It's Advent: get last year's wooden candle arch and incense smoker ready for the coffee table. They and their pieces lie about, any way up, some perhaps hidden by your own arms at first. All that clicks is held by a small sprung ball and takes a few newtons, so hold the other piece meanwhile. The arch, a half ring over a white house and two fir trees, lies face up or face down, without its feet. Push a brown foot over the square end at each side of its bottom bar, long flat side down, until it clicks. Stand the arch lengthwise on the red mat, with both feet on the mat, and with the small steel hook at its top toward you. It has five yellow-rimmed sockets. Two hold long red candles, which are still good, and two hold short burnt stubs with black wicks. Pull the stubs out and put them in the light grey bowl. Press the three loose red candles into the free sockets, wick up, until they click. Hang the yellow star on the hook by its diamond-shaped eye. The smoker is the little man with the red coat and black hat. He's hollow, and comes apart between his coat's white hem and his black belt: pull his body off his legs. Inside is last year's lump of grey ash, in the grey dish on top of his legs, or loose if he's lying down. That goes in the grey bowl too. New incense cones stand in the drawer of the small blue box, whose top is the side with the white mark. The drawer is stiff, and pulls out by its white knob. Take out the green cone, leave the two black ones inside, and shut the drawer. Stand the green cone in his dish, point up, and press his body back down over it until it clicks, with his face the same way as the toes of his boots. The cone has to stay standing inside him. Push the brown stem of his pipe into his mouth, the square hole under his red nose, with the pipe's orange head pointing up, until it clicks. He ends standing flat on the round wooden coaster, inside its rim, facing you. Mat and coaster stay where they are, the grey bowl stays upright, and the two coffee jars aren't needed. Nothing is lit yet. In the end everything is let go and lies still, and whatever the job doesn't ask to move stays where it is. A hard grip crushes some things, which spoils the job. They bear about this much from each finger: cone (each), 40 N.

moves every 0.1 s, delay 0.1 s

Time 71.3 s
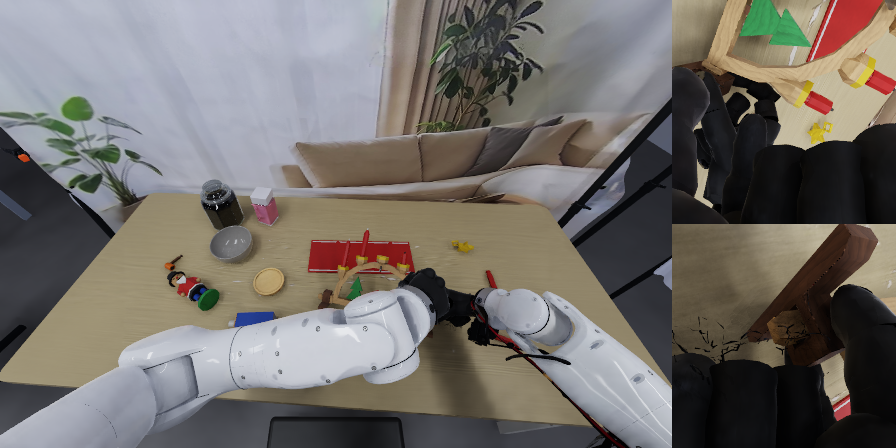C548 R558659316411544489477434429024e611591224 L545630308500600501565499576029e441603272

R501506503515495499490
R501506502515494499490
R502507503514495499490
R502508504514495500490
R502508505514495500490
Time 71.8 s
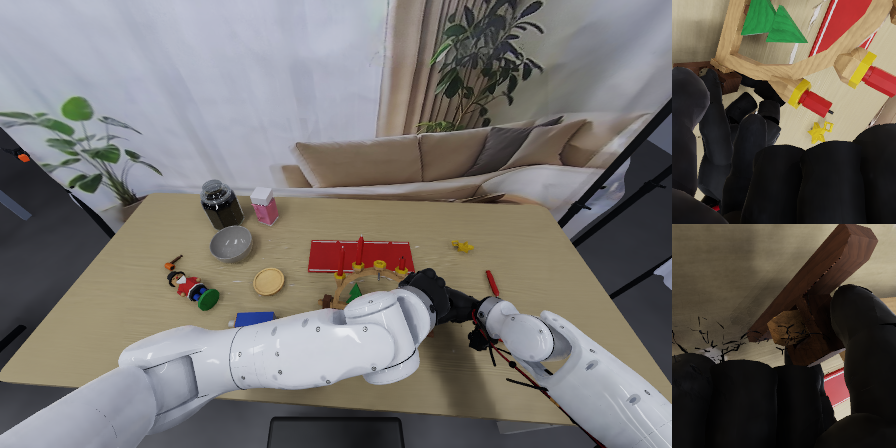C548 R559662318414550492484458411024e611591220 L545630308500600500565499576029e441603272

R502509505514495500490
R502510505514495501490
R502510505513495502490
R501506504508498502490
R500505504506499502490
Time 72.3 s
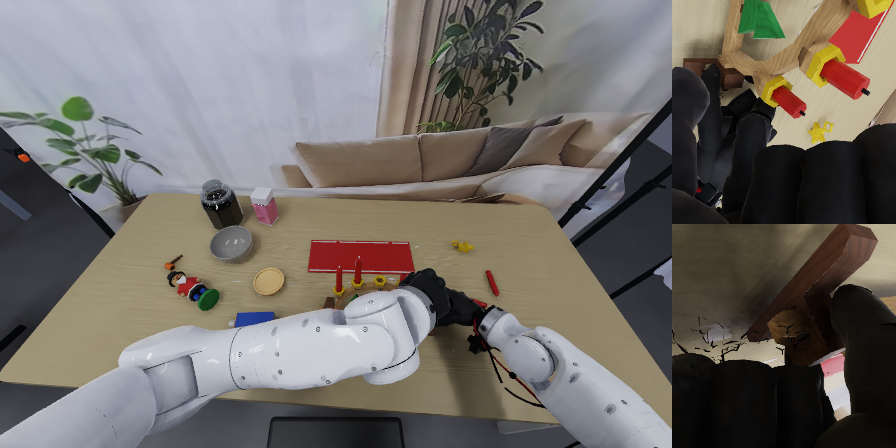C548 R561666321415552497493483402024e608594220 L545630308500600500565499576029e441603272

R500504505507498502490
R500505504507498502490
R501505504507498502490
R501505505507498502490
R501505505506499502490
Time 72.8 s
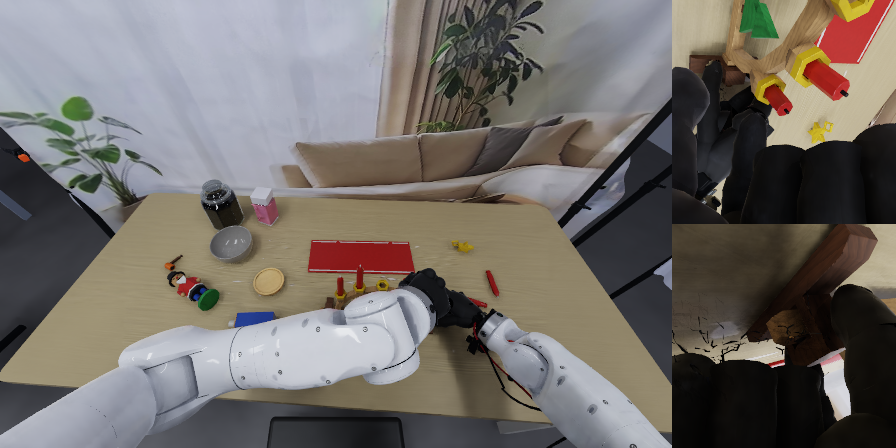C548 R561668323415552499498495400024e605597222 L545630308500600500565499576029e441603272

R500503503503500502490
R500502500
hold
hold
hold
